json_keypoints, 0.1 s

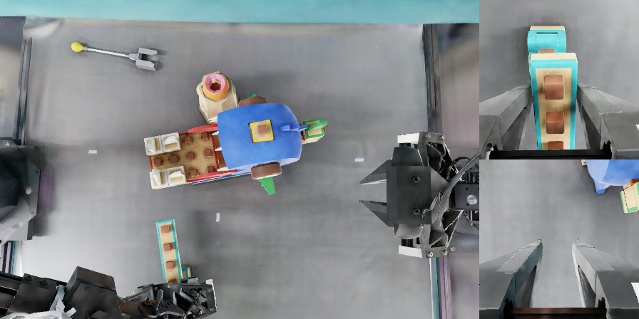R 4 -215 212, 4 48 -88, 100 -1 4, 22. L -175 90 68, -1 3 -100, -19 98 3, 31. Camera -13 -23 721, 12 0 -99, 2 -100 0
{"right": {"points": [-0.9, -273.0, 317.0, -16.8, -215.2, 211.0, 24.8, -215.4, 212.8]}, "left": {"points": [-173.8, 86.5, 187.6, -179.6, 115.1, 68.5, -170.1, 65.2, 66.9]}}

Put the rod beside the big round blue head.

{"right": {"points": [2.4, -266.9, 317.9, -18.2, -215.5, 209.4, 24.1, -215.6, 209.5]}, "left": {"points": [-172.0, 82.9, 185.4, -175.6, 94.4, 65.6, -172.2, 74.7, 65.3]}}
